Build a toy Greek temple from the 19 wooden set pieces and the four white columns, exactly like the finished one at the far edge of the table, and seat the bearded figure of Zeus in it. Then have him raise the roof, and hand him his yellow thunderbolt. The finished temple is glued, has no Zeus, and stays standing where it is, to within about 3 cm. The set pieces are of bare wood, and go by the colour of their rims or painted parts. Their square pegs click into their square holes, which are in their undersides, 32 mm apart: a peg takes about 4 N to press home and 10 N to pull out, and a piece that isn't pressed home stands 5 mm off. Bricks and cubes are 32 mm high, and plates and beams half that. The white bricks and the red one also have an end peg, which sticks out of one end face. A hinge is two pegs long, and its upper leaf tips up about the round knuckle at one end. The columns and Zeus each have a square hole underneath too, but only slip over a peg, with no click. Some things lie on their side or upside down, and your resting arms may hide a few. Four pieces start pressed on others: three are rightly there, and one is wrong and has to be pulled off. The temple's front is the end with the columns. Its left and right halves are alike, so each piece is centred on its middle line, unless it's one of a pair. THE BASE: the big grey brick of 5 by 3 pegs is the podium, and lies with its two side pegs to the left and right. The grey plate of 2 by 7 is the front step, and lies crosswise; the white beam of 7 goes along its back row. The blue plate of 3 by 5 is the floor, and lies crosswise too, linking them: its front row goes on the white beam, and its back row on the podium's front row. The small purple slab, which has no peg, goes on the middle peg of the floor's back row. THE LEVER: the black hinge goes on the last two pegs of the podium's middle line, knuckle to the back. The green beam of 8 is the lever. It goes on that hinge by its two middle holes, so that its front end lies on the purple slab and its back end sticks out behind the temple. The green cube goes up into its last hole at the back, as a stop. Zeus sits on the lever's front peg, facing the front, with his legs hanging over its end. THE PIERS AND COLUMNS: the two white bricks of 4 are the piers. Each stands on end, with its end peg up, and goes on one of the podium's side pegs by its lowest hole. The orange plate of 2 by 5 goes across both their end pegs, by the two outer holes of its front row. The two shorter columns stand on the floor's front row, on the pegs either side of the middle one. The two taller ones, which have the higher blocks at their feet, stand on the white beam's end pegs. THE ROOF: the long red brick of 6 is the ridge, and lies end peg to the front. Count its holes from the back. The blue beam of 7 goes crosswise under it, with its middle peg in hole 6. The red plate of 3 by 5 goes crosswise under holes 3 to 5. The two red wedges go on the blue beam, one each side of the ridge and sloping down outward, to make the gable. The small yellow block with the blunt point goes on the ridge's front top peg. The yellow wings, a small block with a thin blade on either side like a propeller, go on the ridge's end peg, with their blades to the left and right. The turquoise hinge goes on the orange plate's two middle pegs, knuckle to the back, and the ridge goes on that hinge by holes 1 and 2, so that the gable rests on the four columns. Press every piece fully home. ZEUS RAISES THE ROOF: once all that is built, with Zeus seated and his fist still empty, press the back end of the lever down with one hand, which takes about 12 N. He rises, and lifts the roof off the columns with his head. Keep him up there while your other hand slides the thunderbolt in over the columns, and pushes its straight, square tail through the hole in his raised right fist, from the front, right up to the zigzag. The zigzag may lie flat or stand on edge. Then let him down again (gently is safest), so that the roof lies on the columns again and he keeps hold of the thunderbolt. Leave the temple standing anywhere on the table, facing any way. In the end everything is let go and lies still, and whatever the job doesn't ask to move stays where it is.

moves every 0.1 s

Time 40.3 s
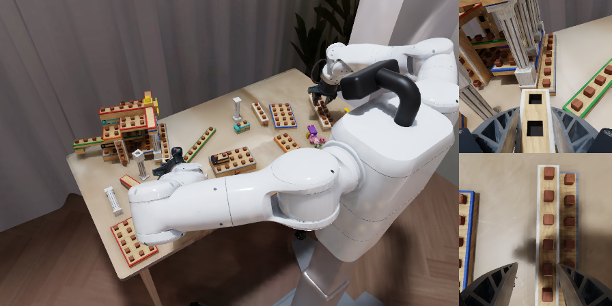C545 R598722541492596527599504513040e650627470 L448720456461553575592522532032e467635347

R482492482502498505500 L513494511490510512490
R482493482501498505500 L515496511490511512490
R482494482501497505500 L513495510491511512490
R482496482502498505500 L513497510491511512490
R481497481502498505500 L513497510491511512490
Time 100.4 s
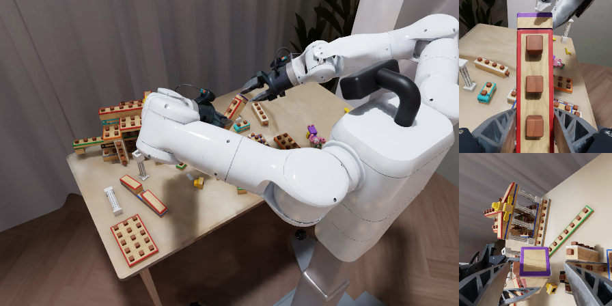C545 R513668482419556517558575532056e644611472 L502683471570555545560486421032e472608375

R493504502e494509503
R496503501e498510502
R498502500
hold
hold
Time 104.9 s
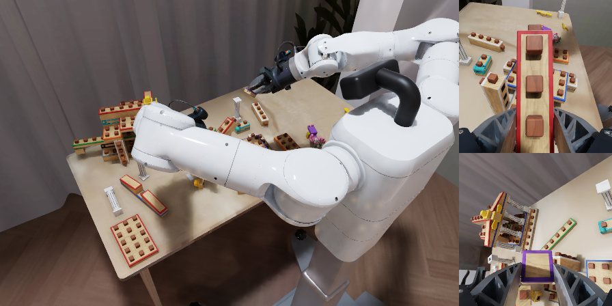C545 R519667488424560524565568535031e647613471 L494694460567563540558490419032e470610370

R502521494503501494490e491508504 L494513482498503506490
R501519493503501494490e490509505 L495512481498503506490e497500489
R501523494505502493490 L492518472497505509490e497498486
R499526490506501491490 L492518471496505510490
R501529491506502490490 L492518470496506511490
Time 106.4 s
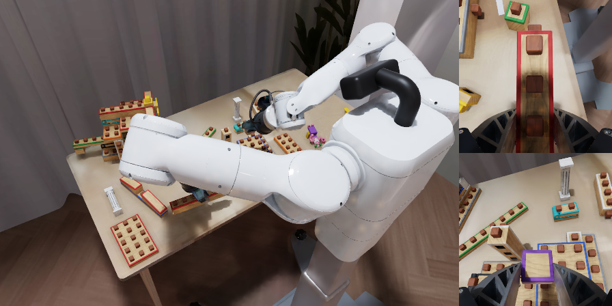C545 R519701479460573556590519539031e607619476 L482722419531594513537500407032e469604357

R501523496506503493490 L497528490499503505490
R501527493506502492490 L497532487497503505490e497516507
R502519497504501494490 L497521491498501503490e498513503
R501517499503501495490 L499508497
R501517500503501496490 L499502499
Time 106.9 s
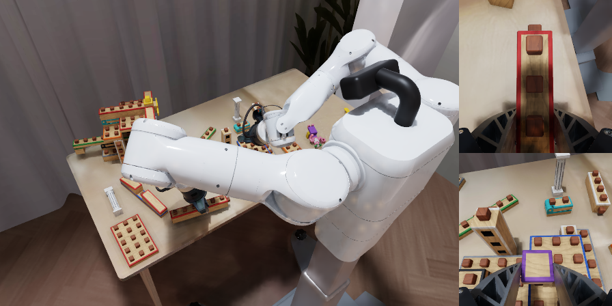C545 R519711477469572563592507538031e595623473 L481731416527596510535500406032e468608359

R502518498502501497490e482500493 L499502499
R503515500502501497490e484497493 L499502499
R500509502503500497490 L499501499
R501508501
R502509500501501498490
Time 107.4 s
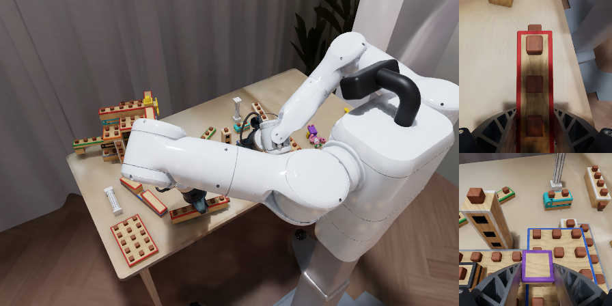C545 R519716476473571565593502537031e589623471 L481732416526596510535500406032e468608359

R502510500e488498494
R500510500501500498490e487496493
R500505503
R501502502
hold
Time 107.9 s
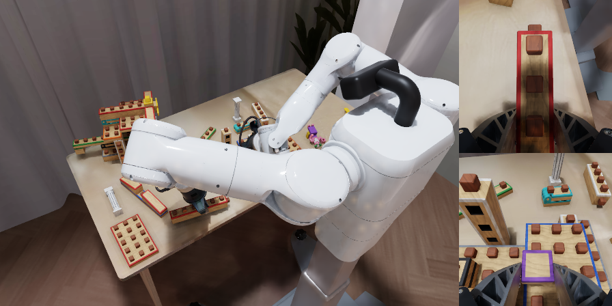C545 R520719476475571566593500536031e585623469 L481732416526596510535500406032e468608359

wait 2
L500503499499501501490
L500506499
L500505500
L500505500
L500506501
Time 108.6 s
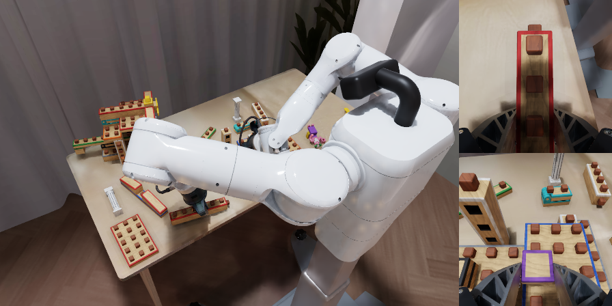C545 R520719476475571566593499536031e585623469 L481734415525596509534499406032e468609361

L501505501
L500502502
hold
hold
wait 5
L500500500500500500514
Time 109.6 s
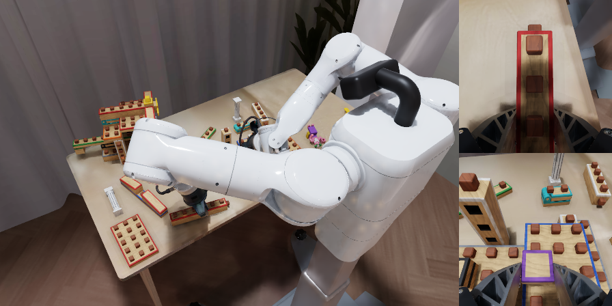C545 R520719476475571566593499536031e585623469 L481735416525596509534500406032e468610361

L499501499500500500513
L499501499500500500511
Re496497498
Re495496497 L498486499
L496471498
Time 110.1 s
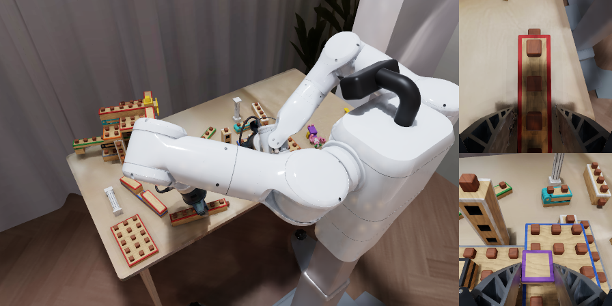C545 R520719476475571566593499537031e585621469 L480732416526596509534500406043e468609360

L493465506500504498500
L492468512500507496500
L490471517501507496500
Re493494496 L490478524502508495500
Re493493496 L489485530502510494500e501510521
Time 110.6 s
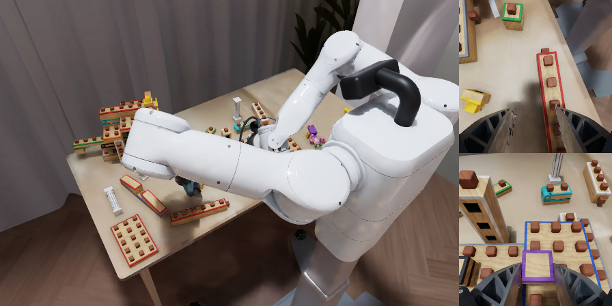C545 R520720476475571565593500536031e584621468 L478718422534594506522498403043e469604361

R499499501 L488488532501510495500e502515526
L489490534501509494500
L490493534501509494500
L489496529501507496500
L491497522501505497500
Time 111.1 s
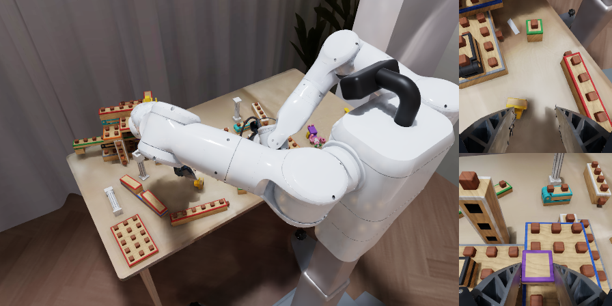C545 R520719476475571566593499537031e583620468 L473714438545589500503498400043e472614377

L495504515501504498500
L498509511501503498500
L500510508500502498500
Re496496497 L500508507500502499500
Re496496497 L500506506500502499500
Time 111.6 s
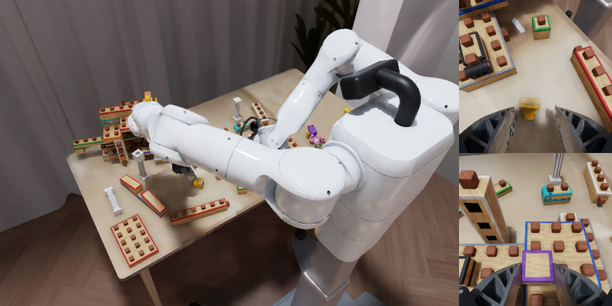C545 R520719476475571566593499536031e583619468 L473717443548588498497499400043e475621384

L500505505500502499500
L500506504
L500506504501501499500
L501505504501501498500
L500503503
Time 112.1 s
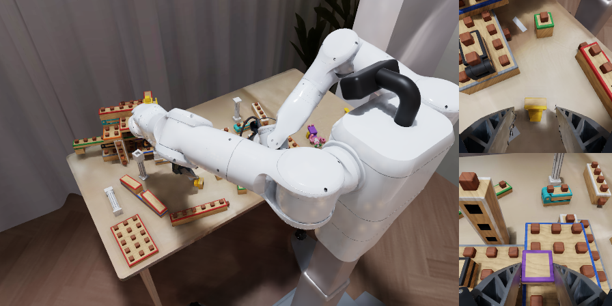C545 R520719476475571566593499536031e582619467 L473720445550587498495500400043e477626388

hold
hold
hold
hold
R500503500
R501506500501500500490
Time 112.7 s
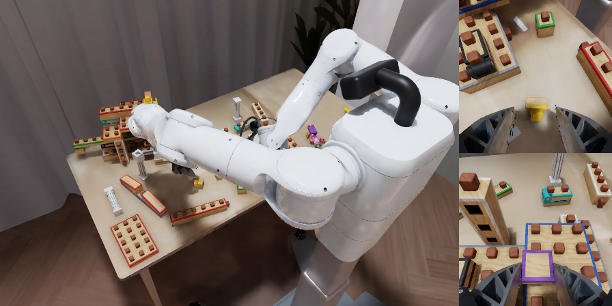C545 R519720476474571566593500536031e582619467 L473720446550587498495500400043e478626388

R502508499
R502507498
R501506499
R500507500
R500507500
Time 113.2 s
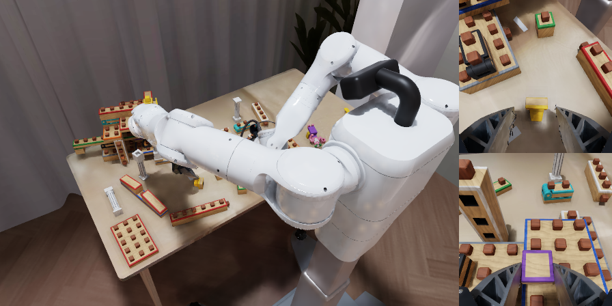C545 R520723476474570567593499537031e581621467 L473720446550587498495500400043e478626388

R501504499
R501502499
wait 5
R501503499
R502505499
R502506499499500499490
